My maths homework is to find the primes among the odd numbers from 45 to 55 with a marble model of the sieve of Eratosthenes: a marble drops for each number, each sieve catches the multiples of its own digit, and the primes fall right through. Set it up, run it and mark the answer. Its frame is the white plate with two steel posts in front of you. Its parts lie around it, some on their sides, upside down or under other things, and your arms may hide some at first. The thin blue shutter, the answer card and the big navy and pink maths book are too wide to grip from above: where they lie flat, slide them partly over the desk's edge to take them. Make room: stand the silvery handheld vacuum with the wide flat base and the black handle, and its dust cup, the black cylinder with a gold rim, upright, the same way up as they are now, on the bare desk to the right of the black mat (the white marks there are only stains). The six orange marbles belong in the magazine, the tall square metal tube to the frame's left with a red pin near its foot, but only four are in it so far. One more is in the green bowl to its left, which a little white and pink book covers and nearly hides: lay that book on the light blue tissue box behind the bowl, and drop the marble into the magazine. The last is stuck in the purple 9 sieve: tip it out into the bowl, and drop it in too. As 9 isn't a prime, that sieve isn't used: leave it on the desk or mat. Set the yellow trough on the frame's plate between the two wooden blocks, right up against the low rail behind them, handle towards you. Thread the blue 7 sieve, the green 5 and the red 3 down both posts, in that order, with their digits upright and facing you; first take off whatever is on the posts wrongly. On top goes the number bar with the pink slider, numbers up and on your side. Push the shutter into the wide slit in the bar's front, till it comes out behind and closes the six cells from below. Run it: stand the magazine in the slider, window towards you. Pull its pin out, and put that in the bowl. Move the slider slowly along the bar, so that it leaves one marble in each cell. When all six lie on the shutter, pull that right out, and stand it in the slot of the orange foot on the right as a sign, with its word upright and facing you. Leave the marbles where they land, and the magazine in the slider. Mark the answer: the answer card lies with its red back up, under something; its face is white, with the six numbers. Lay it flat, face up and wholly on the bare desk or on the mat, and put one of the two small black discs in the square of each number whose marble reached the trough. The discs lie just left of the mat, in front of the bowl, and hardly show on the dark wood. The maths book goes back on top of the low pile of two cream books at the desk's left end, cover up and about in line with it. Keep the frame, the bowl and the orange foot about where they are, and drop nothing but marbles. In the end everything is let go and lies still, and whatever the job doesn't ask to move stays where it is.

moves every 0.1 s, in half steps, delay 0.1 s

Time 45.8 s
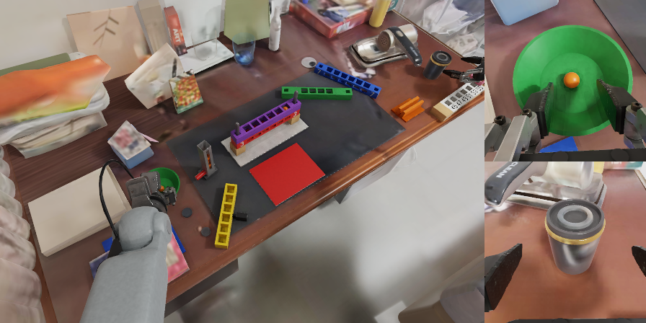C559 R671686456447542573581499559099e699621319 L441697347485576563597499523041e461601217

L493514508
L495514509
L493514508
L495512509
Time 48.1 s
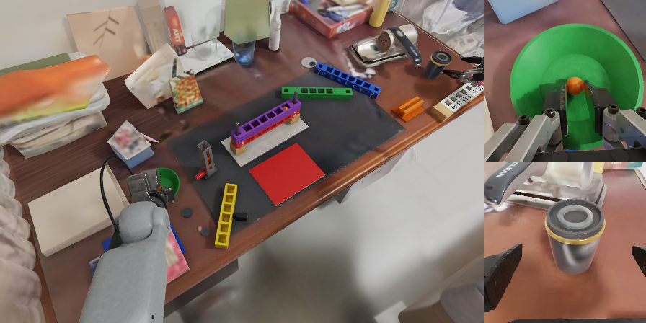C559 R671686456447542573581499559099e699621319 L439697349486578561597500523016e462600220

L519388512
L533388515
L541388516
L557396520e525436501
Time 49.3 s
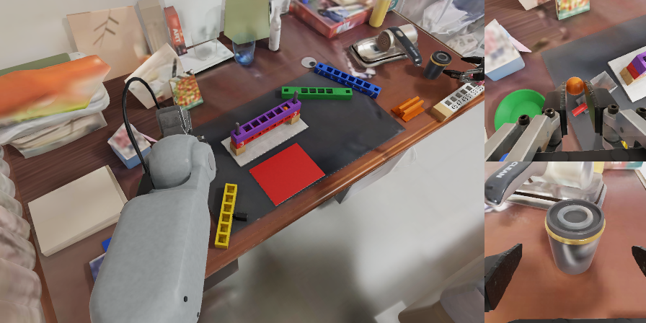C559 R671686456447542573581499559099e699621319 L465656358486577563597499523016e473575221

L528502506
L523500507e520474514
L519500505e523470513
L513500501
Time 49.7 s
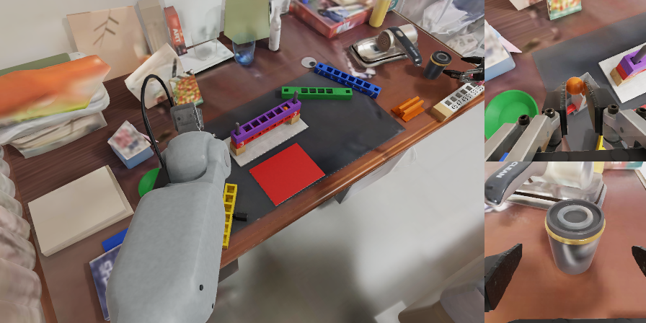C559 R671686456447542573581499559099e699621319 L470657359486577563597499523016e475572223

L513502501
L514502503
L516502504e517482511
L511500504e520480510
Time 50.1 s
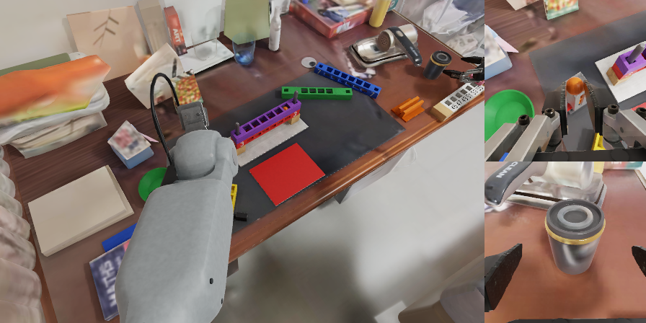C559 R671686456447542573581499559099e699621319 L473657360485577562597499523016e477570225

hold
hold
hold
hold
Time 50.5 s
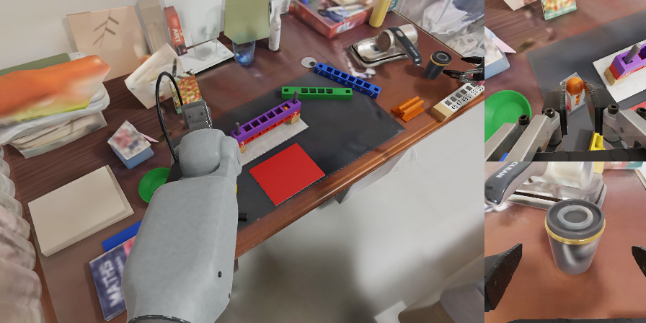C559 R671686456447542573581499559099e699621319 L474657360485577562597500523016e479568226

hold
L497512507
L495520513
L495524513
L496516509
L497514507
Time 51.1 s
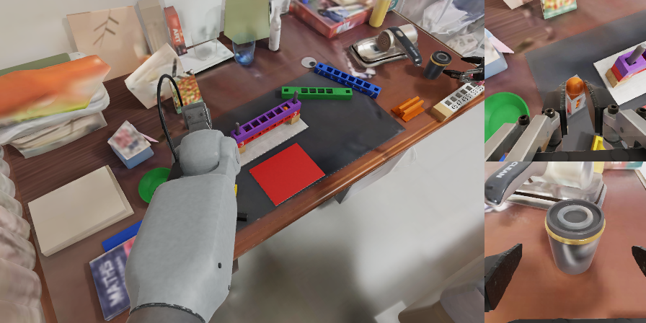C559 R671686456447542573581499559099e699621319 L473660362485577562597500523016e479569229

L498514506e510494513
L498516506e510492513
L495516502
L495514502
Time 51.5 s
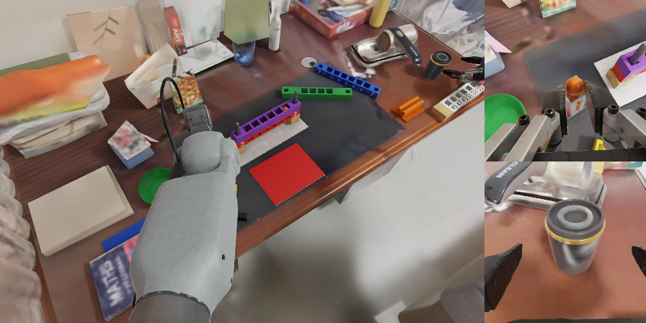C559 R671686456447542573581499559099e699621319 L473662363485577563597500523016e480568231

L497512501
L497506501500500500518
L497502501500500500518
L497502501499500502514
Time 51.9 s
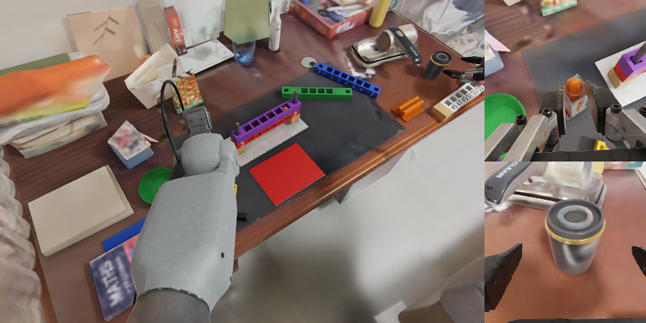C559 R671686456447542573581499559099e699621319 L473664363486577562597499523024e480569232

L498502499499500502505
hold
hold
hold
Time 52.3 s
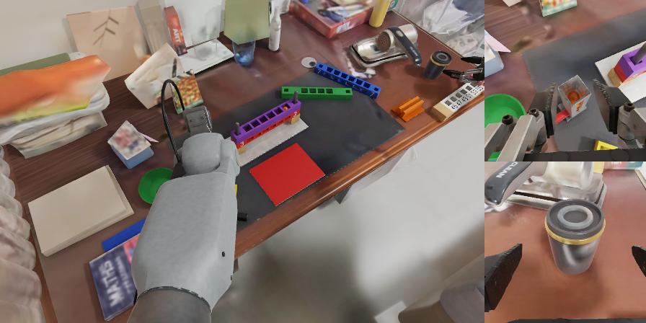C559 R671686456447542573581499559099e699621319 L473664363485577562597500523034e481568231

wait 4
L504466484
L508432469500502500500
L515432489501518498522
L521462508499532497522
L515484521497534497516
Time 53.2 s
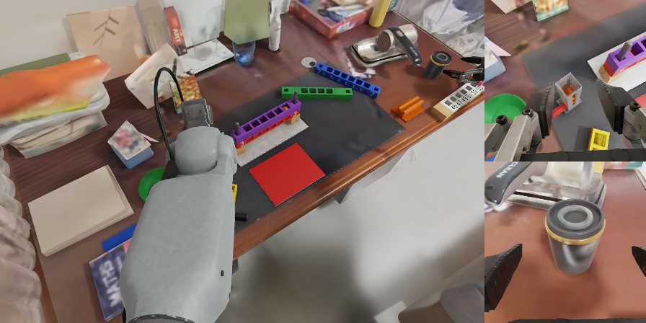C559 R671686456447542573581499559099e699621319 L476655360491578562599500514045e481566227

L515490527498534495505e514496531
L517494533500536496500e520492542
L511498532500536500500
L513504533501534498500
